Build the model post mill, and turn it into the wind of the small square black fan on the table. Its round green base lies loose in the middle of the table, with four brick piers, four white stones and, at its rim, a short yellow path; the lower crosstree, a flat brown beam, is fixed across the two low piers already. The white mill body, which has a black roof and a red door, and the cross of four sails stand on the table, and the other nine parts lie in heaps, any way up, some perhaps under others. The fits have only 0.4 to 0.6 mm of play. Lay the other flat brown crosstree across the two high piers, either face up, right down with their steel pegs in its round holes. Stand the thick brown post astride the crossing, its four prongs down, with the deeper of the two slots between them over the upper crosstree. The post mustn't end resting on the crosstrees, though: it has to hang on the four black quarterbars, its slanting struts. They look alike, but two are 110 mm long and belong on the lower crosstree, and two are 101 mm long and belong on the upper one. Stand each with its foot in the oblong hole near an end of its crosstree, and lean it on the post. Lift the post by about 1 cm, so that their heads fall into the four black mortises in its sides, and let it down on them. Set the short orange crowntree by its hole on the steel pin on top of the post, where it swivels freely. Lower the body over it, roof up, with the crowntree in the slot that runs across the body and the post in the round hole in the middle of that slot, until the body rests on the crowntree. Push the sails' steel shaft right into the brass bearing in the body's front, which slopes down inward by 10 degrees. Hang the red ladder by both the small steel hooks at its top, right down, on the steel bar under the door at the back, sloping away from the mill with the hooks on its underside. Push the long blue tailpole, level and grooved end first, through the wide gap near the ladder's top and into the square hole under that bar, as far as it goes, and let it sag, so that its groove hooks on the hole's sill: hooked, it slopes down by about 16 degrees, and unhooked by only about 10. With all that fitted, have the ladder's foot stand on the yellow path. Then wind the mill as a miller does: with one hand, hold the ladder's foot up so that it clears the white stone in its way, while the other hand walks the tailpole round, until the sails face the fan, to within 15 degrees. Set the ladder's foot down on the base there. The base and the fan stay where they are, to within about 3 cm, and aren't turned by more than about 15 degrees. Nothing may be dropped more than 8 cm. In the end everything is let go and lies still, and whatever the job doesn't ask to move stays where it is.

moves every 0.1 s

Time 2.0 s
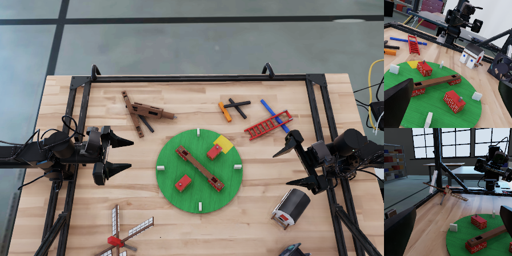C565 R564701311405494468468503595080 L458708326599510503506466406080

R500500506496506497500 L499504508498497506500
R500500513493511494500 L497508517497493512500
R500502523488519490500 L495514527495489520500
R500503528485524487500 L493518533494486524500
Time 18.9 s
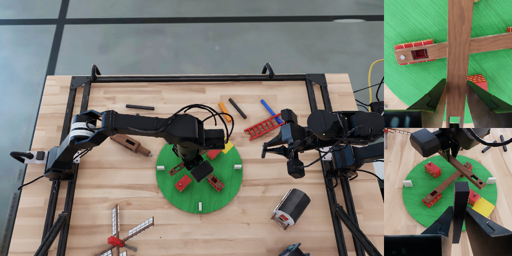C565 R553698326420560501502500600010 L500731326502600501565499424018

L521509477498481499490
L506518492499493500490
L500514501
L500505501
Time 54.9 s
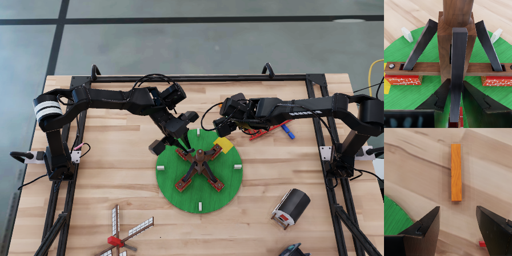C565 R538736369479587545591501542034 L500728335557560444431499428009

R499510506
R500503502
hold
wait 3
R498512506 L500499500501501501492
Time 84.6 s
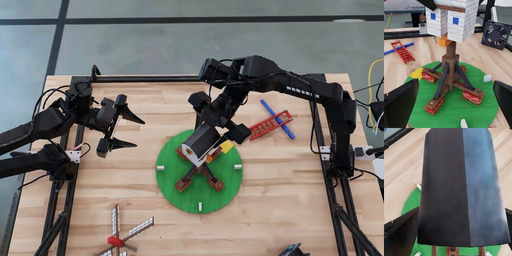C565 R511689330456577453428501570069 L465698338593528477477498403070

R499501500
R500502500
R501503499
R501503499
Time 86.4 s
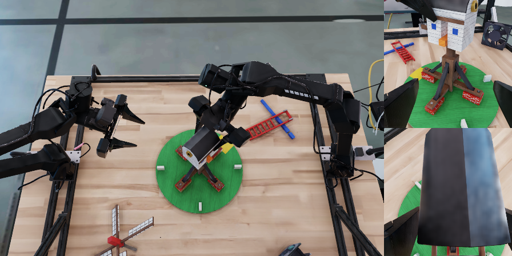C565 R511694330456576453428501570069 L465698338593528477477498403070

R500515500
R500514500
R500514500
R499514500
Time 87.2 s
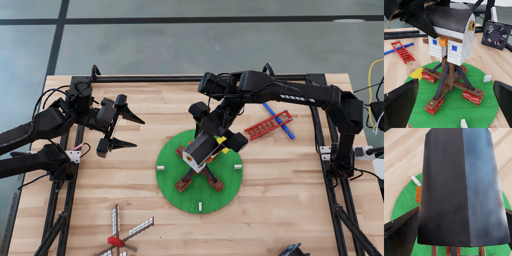C565 R511703330455576453428501570069 L465698338593528477477498403070

hold
hold
R500501500499500500514 L497503490499500507500
R500501500499500500511 L495506480498500514500
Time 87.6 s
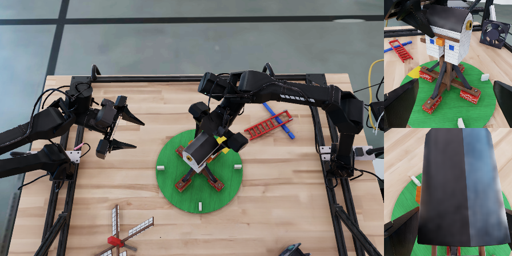C565 R511703330455576453428501570069 L465698336593530477476497403070

R500500500500500500510 L491512466496499523500
L488515457495499528500
L486516453494498532489
L487515454494498532489
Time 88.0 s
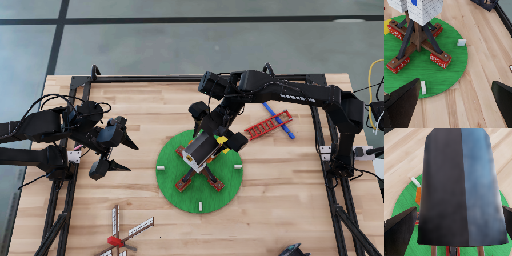C565 R511703330455576453428501570078 L459705318571565474482481404064

R507490507 L487516452494499532480
R514479513 L486516451494499533486
R528488524505503493500 L485516450494499534484
R539504529510506485500 L486515451494498533491
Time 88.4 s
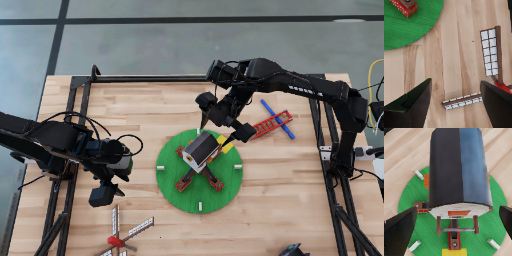C565 R516697334456577454429502570078 L454710301541586469494469405045

R544526530515508478494 L486516450494498533494
R545539529518510475494 L485515450494499534500
R544545526519510474490 L485515449493499534500
R544546527519511474493 L485515449493499533500
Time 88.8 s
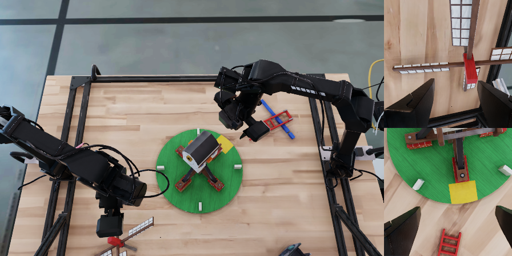C565 R536712348485597483441505580069 L448717278494592461515462409039

R544545527519510474495 L489516464496499521500
R545545527519510474500 L493516480498500510500
R545544526519510474500 L498510493
R545544526518511474500 L499503498
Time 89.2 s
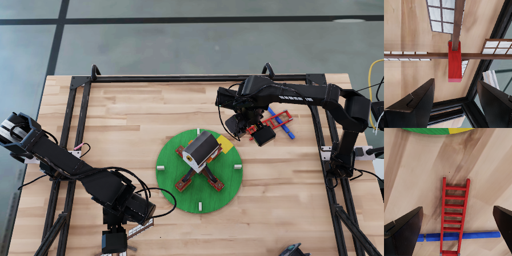C565 R552728357516599506452502588067 L445722270481589458521462410039

R530534518512507484500
R516525510505503493500
R505512503
R502505501
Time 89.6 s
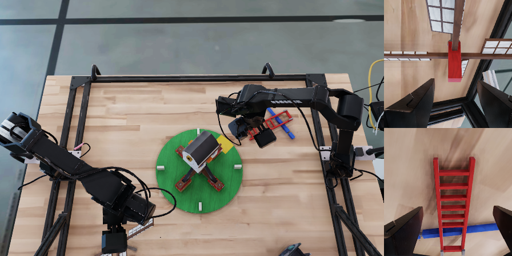C565 R560738362530594515458498591067 L445722270481589458521462410039

hold
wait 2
R505512501 L498512495500499499500
R508522502500499499500 L496523490
R509524503 L495524489
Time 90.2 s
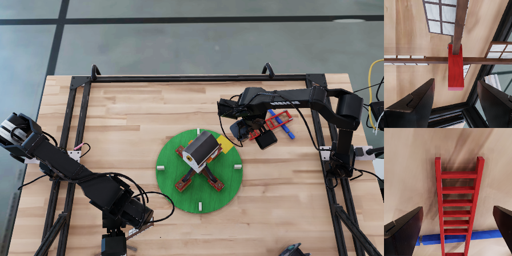C565 R562743362531594515458499591066 L444726268482589458521462410039

R506520503 L497519491
R505513502 L498512494
R503508502 L498508496
R502503501500501500460 L499504499501500500461
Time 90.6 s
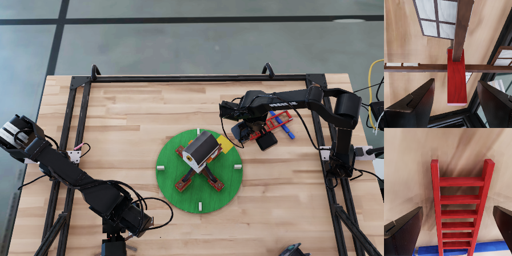C565 R563748363531594516457499590060 L443732266482589458521462410033

R501501500500501500460 L500502500500500500461
R500500500500500499460 L500501500500500500475
R500500500500500500460 L500500500500500500486
R500500500500500500460 L500500500500500500486
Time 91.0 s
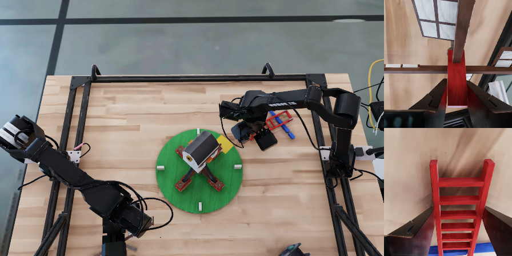C565 R563749363531594515457499590043 L443732266482589458521462410016

R501501500500500500460 L501500500500500500486
hold
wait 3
R500496500 L500496500
R500492500 L500492500
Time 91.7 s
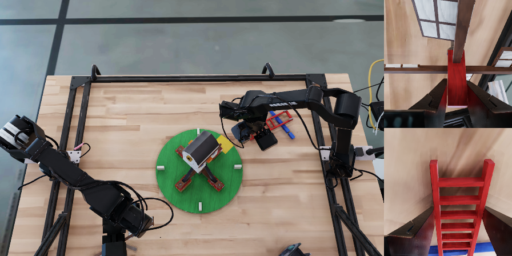C565 R564748363531594515457499590043 L443732266482589458522462410016

R499482501 L500475500
R500473500 L501460500
R500481500 L500471500
R500493500 L498491500
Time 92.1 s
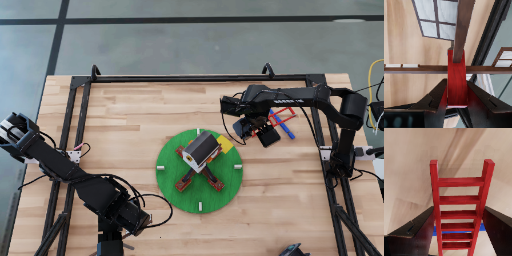C565 R564741363532594515457500590043 L443721266482589458522462410016

hold
hold
hold
hold
L505490504501496497490
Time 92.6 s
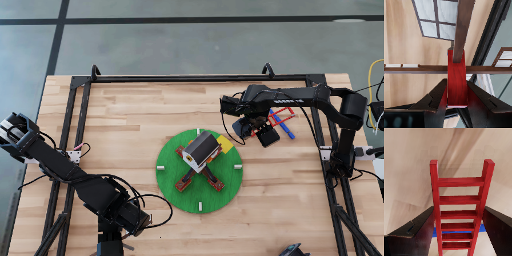C565 R563741363531594515457499590043 L443720266483589458522462410016

L510482508503492494490
L521476517505483487490
L529476524507476483490
L534476529507472481490
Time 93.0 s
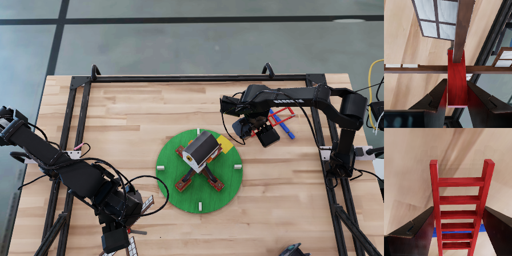C565 R563741363531594515457499590043 L452712273509593465537464414016

L534476529508473480490
L533476528508473480490
L533476528508472480490
L533475529507472480490
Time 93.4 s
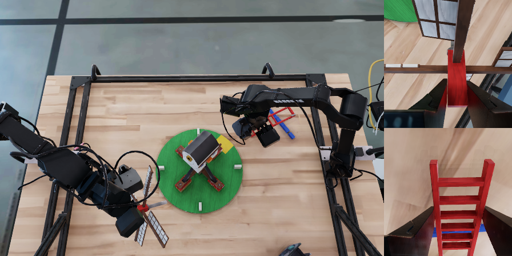C565 R563741363531594515457499590043 L466703284544589487557461427016

L533475530507473480490
L534475530507473480490
L535476531508473481490
L527487526505484489490
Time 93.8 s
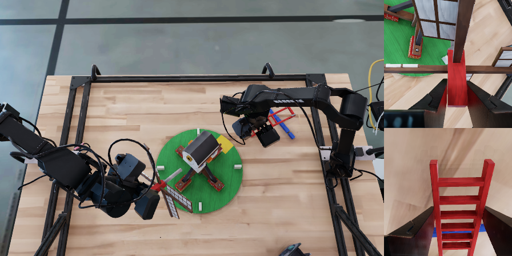C565 R563741363531594515457499590043 L478694295565575513567452443016

L520498520502494496490
L510503510
L503501503
hold
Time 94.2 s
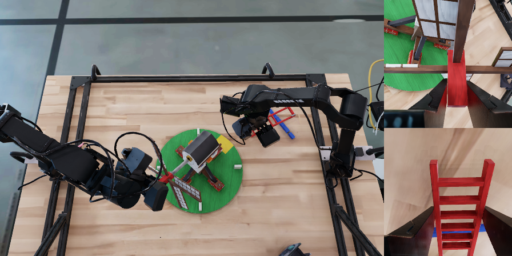C565 R563741363531594515457499590043 L483694300566573518568451445016

hold
L500499499
L500499499500499499490
L501499501
L502501504
L503500504
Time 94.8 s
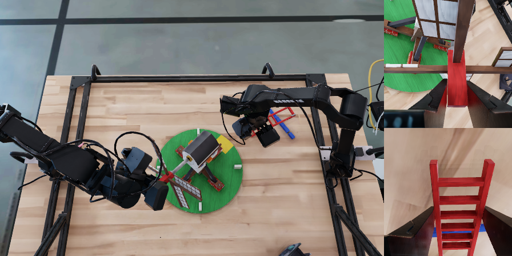C565 R563741363531594515457499590043 L484694300567572518568450446016

L502500502
hold
L501501501
L502500501
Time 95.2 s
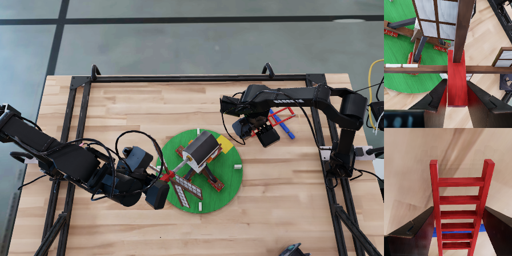C565 R563741363531594515457499590043 L484694301567572518568450446016

L502500501
L502500501
L502501501
L502501502
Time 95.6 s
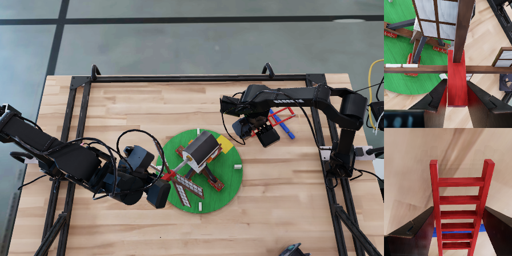C565 R563741363531594515457499590043 L485694302567572518568450446016

L502501502
hold
hold
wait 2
L504502504
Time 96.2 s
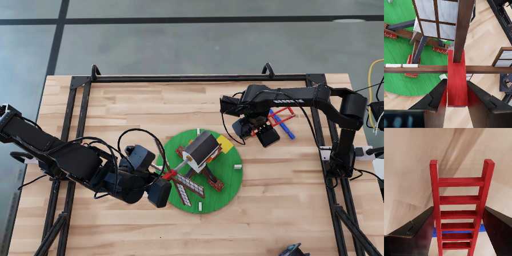C565 R563741363531594515457499590043 L485694302567572518568450446016

L509502509
L511503511
L510503510500501499490
L510503510
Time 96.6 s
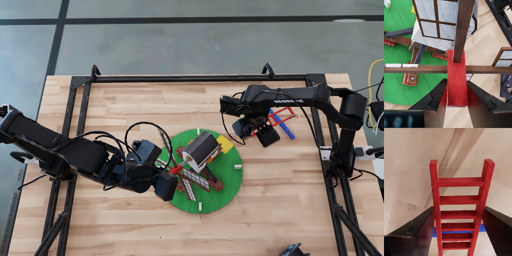C565 R563741363531594515457499590043 L489695306567572518568450446016

L511503510
L511503510501500500490
L510502510
L507501507
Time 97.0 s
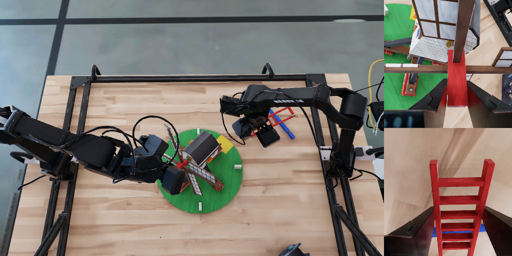C565 R563741363531594515457499590043 L493696311568571519568450446016

L504501504
L503501502
L503500502
L502500501
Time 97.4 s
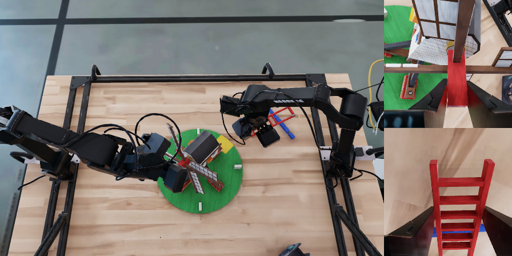C565 R563741363531594515457499590043 L495696311568571518567450446016

hold
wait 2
R494492501500497503490 L500500500500500500515
R488483502499494506490 L500501501500500500515
R473481505499486513490 L500500500500500500513
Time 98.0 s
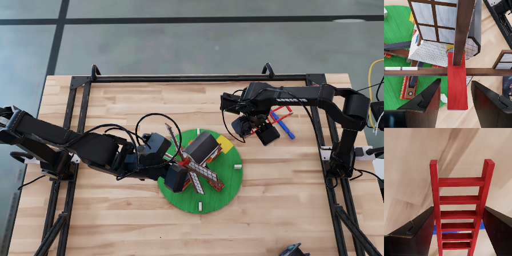C565 R561738364527595516454498589043 L495697312568571518568450446027

R461483507498480519490 L500500500
R455483509498478522490
R455482509498478522490
R456482508498478522490 L490489497
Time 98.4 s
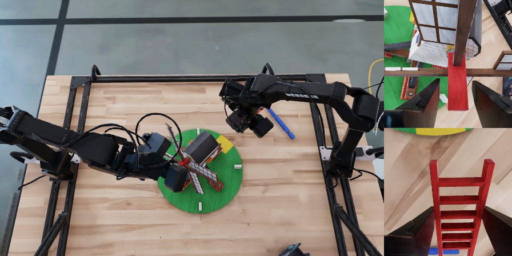C565 R544730366492599515431484570043 L494696312567572518568450446029

R456482507498477522490 L481479494
R456482507498477522490 L471476510494497505500
R455481507498478522490 L466480528489494510500
R456482507497478522490 L468488546482491512500
